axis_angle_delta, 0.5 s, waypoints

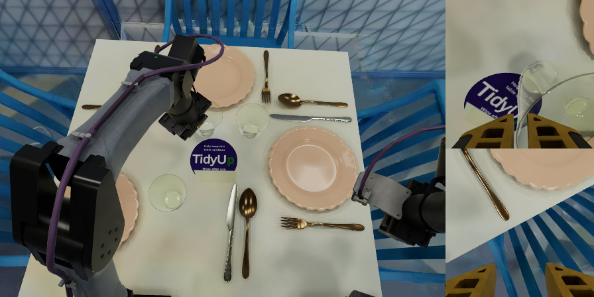R 191 -289 161, 16 -6 -98, 87 -46 17, 34. L 398 99 98, 12 -12 -98, 76 -63 17, 6. Camera 93 25 698, 38 1 -92, 2 -100 0

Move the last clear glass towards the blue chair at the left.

right position: 0.0 0.1 0.0; rotation: 0.90 -0.33 0.27 0.4; gripper: 3.4
left position: 1.9 7.2 -0.8; rotation: -0.07 -0.33 0.94 11.2; gripper: 0.0
